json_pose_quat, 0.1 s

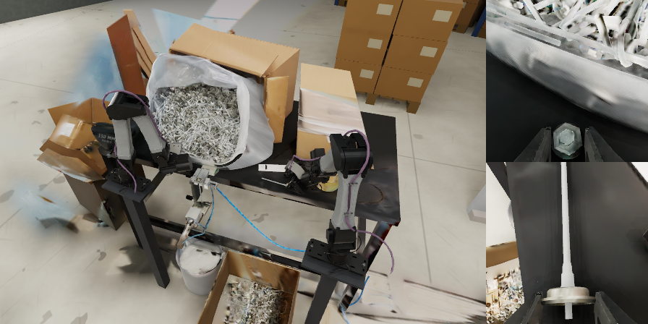R 272 -197 23, 7 69 -72, 99 -11 -1, 30. L 212 336 15, 77 29 -56, 35 -94 -1, 20. Camera -636 -385 977, 68 31 -67, 41 -91 0
{"right": {"position": [0.272, -0.197, 0.023], "rotation": [0.252, -0.693, -0.617, -0.274], "gripper": 0.030}, "left": {"position": [0.212, 0.336, 0.015], "rotation": [0.086, -0.871, -0.154, -0.459], "gripper": 0.020}}

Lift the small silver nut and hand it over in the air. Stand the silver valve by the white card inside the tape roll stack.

{"right": {"position": [0.273, -0.203, 0.052], "rotation": [0.247, -0.695, -0.620, -0.269], "gripper": 0.023}, "left": {"position": [0.202, 0.326, 0.036], "rotation": [0.082, -0.872, -0.143, -0.462], "gripper": 0.009}}
